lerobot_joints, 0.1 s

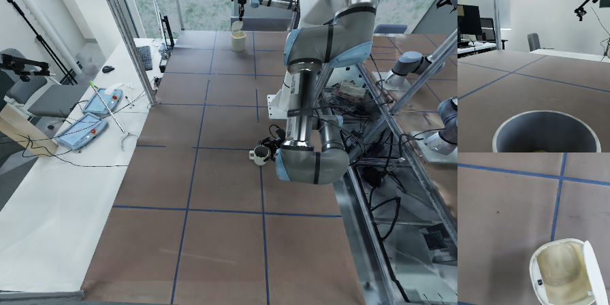R joints 94 -110 118 -97 136 -13, 345 -793 278, 4 3 -100, 16 -99 -2, 26. L joints 18 -85 -119 -35 -39 -178, 218 489 79, 84 41 -35, 45 -89 2, 81. Camera 376 1122 1023, 2 -57 -82, -100 -4 0
{"right_j1.pos": 94.2, "right_j2.pos": -110.5, "right_j3.pos": 117.5, "right_j4.pos": -97.5, "right_j5.pos": 136.1, "right_j6.pos": -12.5, "right_grip.pos": 29, "left_j1.pos": 18.2, "left_j2.pos": -85.0, "left_j3.pos": -119.4, "left_j4.pos": -34.9, "left_j5.pos": -38.6, "left_j6.pos": -178.3, "left_grip.pos": 92}

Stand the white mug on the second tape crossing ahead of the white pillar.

{"right_j1.pos": 94.2, "right_j2.pos": -110.5, "right_j3.pos": 117.5, "right_j4.pos": -97.5, "right_j5.pos": 136.1, "right_j6.pos": -12.5, "right_grip.pos": 30, "left_j1.pos": 13.2, "left_j2.pos": -86.6, "left_j3.pos": -122.0, "left_j4.pos": -42.4, "left_j5.pos": -42.3, "left_j6.pos": -169.7, "left_grip.pos": 46}
